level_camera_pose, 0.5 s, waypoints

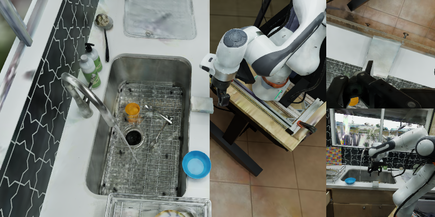R 218 957 556, 0 100 0, 23 0 -97, 88. Camera 1346, 0 89 46, 100 0 0
R554739389500600500523500403088

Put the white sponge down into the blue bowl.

R542751396500600500493500400088
